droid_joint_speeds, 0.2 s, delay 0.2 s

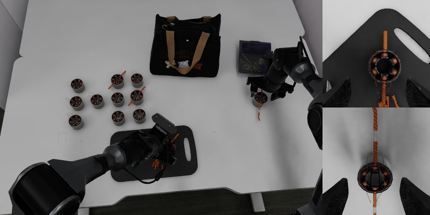R joints -5 124 -91 -1 60 18, 427 -318 59, 1 0 -100, -33 -95 -1, 62. L joints -47 100 -49 10 17 -11, 267 45 66, 30 -29 -91, -70 -72 0, 63. Camera -3 56 897, 44 -2 -90, -7 -100 -1

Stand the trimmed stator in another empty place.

[0.00, 0.00, 0.00, 0.00, 0.00, 0.00, 0.38, -0.03, 0.04, -0.04, 0.03, 0.02, -0.03, 0.37]
